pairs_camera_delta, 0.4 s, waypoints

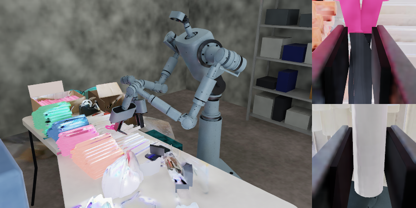R -99 140 1795, 19 97 18, -67 -1 75, 20. L -235 146 1666, -33 71 62, 72 -23 65, 14. Base. Head 0 63. Camera 887, 0 -94 -34

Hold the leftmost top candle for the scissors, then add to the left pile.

R: position x=+8 y=+1 z=-11 rotation rx=-0.3 ry=+0.1 rz=-0.3 grip=-13 | L: position x=+0 y=+26 z=+13 rotation rx=-0.1 ry=-0.5 rz=-0.4 grip=-14 | base forward=+0 left=+0 turn_left=+0.0 | head pan=+0.0 tilt=-0.1
